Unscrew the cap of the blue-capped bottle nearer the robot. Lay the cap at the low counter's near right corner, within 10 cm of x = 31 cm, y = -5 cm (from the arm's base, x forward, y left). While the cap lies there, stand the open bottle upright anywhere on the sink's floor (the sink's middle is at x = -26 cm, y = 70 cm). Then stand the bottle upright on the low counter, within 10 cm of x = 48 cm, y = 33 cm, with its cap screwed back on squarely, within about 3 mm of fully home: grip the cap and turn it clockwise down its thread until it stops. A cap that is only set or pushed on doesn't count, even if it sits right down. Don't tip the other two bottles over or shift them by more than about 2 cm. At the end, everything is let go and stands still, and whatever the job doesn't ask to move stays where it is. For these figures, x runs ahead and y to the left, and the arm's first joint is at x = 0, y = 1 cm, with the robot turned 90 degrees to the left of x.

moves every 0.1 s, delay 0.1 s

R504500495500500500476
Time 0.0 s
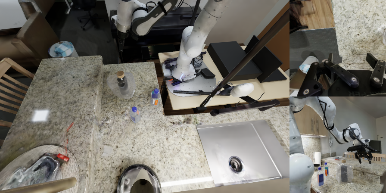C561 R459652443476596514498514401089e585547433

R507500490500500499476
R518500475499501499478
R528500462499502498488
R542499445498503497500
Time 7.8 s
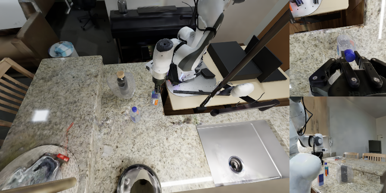C561 R525667354500600499512499401031e601549430

R499504500501425500490
R498504499501422501490
R498504498500421501490
R497504498500420501490
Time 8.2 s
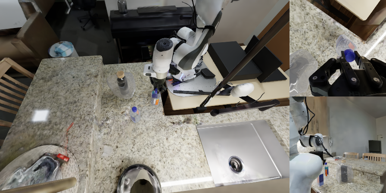C561 R525666355501600499578499437031e599548433

R497504498500420501490
R496500498500434502490
R497496498501449502490
R496487498501466502490
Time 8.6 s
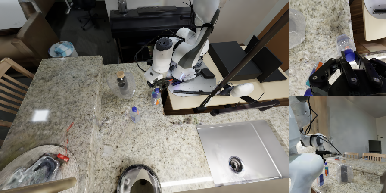C561 R525666355502600499600498502031e596548435

R496478498501477502490
R496466498501487502490
R496457498501493502490
R496456499500496503490
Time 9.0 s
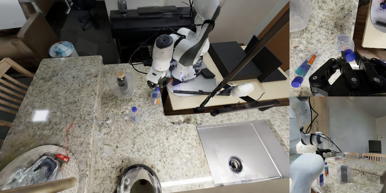C561 R525659354502600500598498520031e597548438

R496459499500497503490
R496470500500498503490
R496479501
R495488500
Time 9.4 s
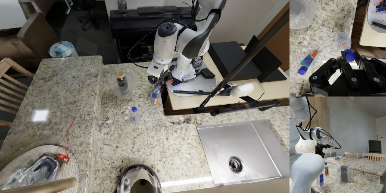C561 R525649354502600499598499522031e601549441

R495494500
R494497500
R494498500
R494498499
R495498499
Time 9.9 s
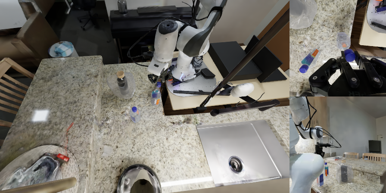C561 R525648355501600499597499522031e601549442

R496498499
R497499498
R498500498
R499501498
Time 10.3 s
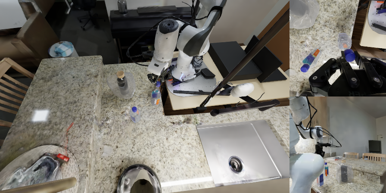C561 R524647355500600500597500524031e601549442

R499501498
R499501498
R499501499
hold
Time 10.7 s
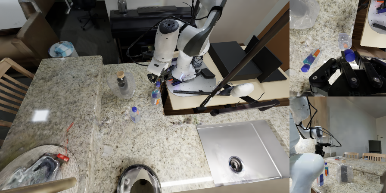C561 R524648354500600500597500523031e600549442

hold
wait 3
R498503506
R496506511
R492515528
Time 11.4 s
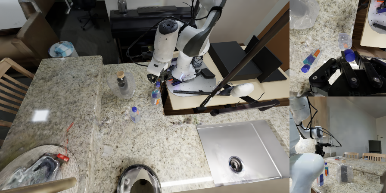C561 R524648355500600500597500522031e600549442

R488523543
R483532562
R480537576
R480540584
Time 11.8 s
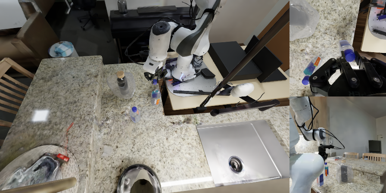C561 R518656368502600502598498521031e600549444

R481540586498498502490
R482540586498498502490
R483540584498498502490
R482540583498498503490
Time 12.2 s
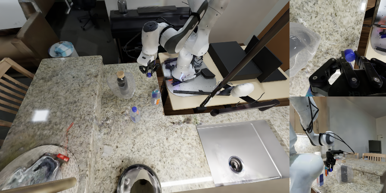C561 R510668394502600502598497521031e602550446

R482541582498498503490
R482542580498498502490
R481544580498498501490
R481544575
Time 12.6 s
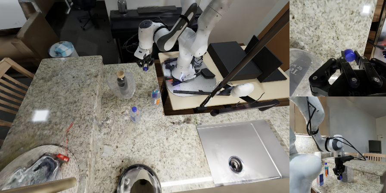C561 R504679418501600501598499521031e598549445

R481545571
R484544558
R486543547
R490539530
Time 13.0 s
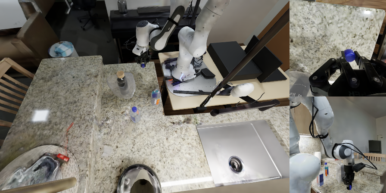C561 R500692436500600499598500521031e586548442

R493536518
R495531507
R496526502
R497520500
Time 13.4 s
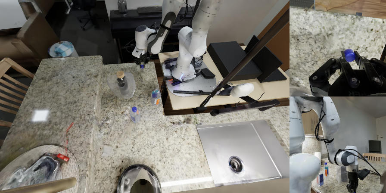C561 R498701441501600501598499522031e573548439

R497516500
R498511500
R498508501
R498504501
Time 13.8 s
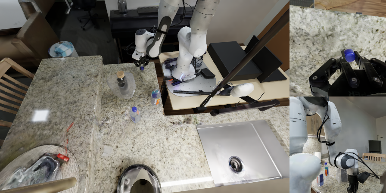C561 R498705440502600501598498522031e567549436

R499502500
hold
hold
hold
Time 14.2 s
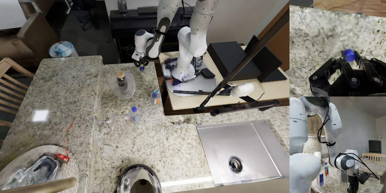C561 R498706441502600502598498522031e565549435

hold
hold
hold
hold
